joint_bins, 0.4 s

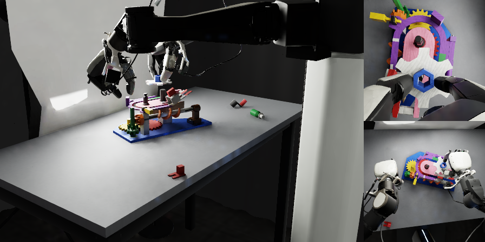R joints -4 -84 70 112 52 -155, 522 -1 177, 3 33 -94, 99 -11 -1, 26, tips -12 -98 80, -12 -45 85, -23 -74 14, -41 -74 7, -58 -73 -5. L joints 3 -52 60 38 57 -5, 451 222 170, -14 -51 -85, 87 34 -35, 22, tips 12 -96 78, 13 -48 77, 18 -72 14, 35 -73 4, 53 -71 -3. Camera -527 1046 492, 64 -71 -31, -74 -67 0

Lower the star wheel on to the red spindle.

133 104 145 136 119 115 0 128 128 128 128 128 128 128 128 128 128 128 128 128 128 128 128 128 128 128 128 128 75 128 128 128 128 128 128 128 128 128 128 128 128 128 128 128
